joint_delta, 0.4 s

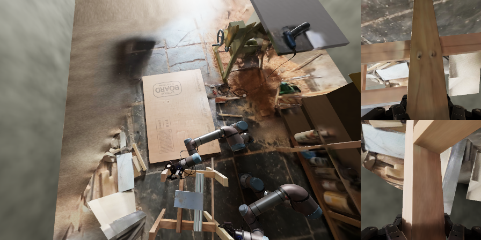R joints 105 -48 47 -162 -85 -5, 883 99 518, 90 33 -28, -36 93 -7, 63. L joints 116 -99 116 -167 -121 24, 498 549 448, 90 -14 -42, 20 97 10, 54. Camera 745 5 1651, -3 -30 -95, -99 10 0

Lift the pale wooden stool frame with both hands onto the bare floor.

R500503508488499502460 L501503509489497502460
